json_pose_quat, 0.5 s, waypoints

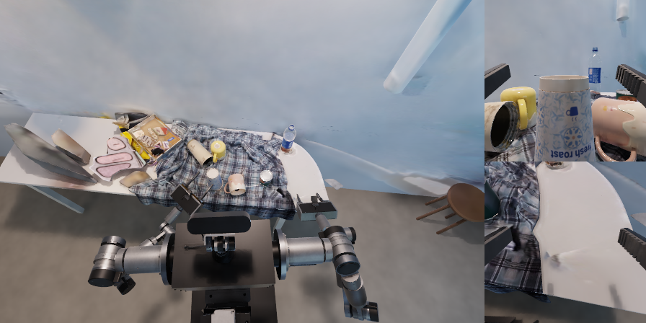R 309 -393 129, 78 2 -63, 2 -100 -1, 92. L 414 114 141, 66 -69 30, -72 -70 -1, 92. Camera -131 -46 1336, 47 -3 -88, -5 -100 0
{"right": {"position": [0.309, -0.393, 0.129], "rotation": [0.008, -0.902, -0.005, -0.433], "gripper": 0.092}, "left": {"position": [0.414, 0.114, 0.141], "rotation": [0.310, 0.545, -0.236, 0.743], "gripper": 0.092}}

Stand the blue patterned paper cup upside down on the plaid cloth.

{"left": {"position": [0.390, 0.137, 0.162], "rotation": [0.310, 0.545, -0.238, 0.742]}}
